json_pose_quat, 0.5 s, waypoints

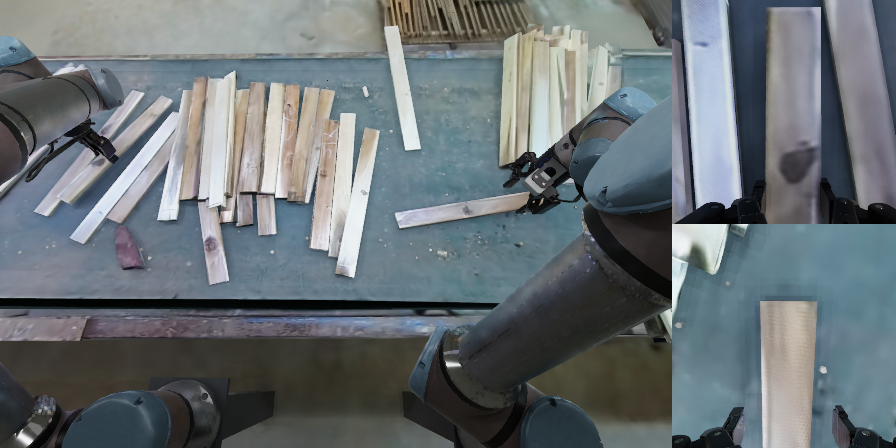R 497 -440 33, -4 22 -97, -98 -17 0, 72. L 624 632 38, -1 0 -100, 45 89 -1, 45. Camera 71 -3 767, 43 1 -90, 1 -100 -1
{"right": {"position": [0.497, -0.440, 0.033], "rotation": [0.073, -0.761, 0.639, 0.085], "gripper": 0.072}, "left": {"position": [0.624, 0.632, 0.038], "rotation": [0.004, -0.233, -0.972, 0.003], "gripper": 0.045}}

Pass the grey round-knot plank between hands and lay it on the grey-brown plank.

{"right": {"position": [0.498, -0.441, 0.046], "rotation": [0.074, -0.761, 0.639, 0.086]}, "left": {"position": [0.626, 0.634, 0.066], "rotation": [0.002, -0.233, -0.972, 0.002], "gripper": 0.005}}
